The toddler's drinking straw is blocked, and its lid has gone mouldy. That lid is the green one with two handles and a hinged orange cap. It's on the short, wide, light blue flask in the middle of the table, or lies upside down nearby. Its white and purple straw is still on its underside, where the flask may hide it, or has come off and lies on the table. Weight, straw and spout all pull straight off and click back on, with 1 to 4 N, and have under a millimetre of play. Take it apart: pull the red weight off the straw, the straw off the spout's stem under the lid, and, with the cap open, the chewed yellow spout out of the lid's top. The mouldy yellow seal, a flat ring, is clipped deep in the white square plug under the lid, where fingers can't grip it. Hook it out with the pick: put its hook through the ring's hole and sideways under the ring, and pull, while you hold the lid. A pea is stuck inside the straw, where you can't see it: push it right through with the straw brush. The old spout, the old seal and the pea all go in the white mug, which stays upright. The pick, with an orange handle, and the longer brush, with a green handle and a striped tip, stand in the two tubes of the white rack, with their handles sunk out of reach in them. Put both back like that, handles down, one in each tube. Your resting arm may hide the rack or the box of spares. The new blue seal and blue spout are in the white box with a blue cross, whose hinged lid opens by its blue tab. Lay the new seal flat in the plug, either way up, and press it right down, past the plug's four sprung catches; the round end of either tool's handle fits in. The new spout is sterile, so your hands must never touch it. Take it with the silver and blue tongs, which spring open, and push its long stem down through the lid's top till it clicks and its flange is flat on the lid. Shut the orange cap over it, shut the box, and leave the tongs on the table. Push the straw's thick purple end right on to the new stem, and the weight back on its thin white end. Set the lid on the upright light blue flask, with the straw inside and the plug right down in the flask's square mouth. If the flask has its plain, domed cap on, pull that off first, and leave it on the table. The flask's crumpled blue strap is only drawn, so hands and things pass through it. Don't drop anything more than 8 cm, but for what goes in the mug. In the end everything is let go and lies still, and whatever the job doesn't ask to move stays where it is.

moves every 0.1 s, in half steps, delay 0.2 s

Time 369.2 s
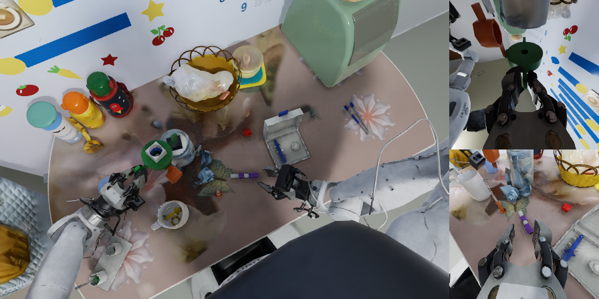C575 R525710285412535532538509592037e626625283 L444683286568494573427500568009e409640177

R542490528495508493500 L497492501
R541492530496508494500 L497492501
R552496535491510491500 L497492501
R563496543490514488500 L496492503
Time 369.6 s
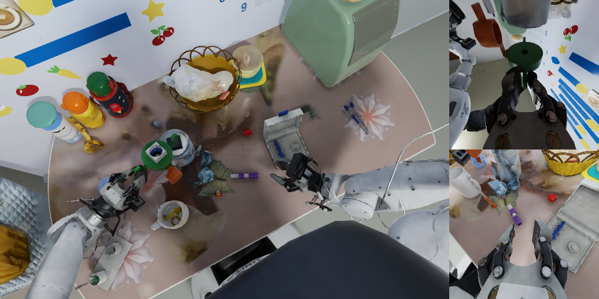C575 R535709291418544536545512589037e634617275 L444682286568494573427500568009e409639177

R542496532496510491500 L496492503
R541498530496508491500 L496494503
R552500535494510490500 L496494503
R564500546493512487500 L497494501
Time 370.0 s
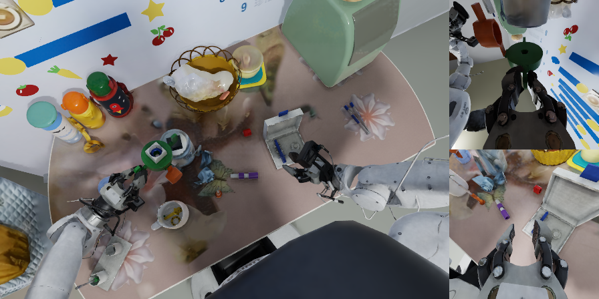C575 R545709297424552539552513585037e639611266 L444682286568494573427500568009e409639177

R543502531495508493500 L497494501
R544502533497508492500 L496494503
R554506534494510490500 L496494503
R564506546493512487500 L496494503
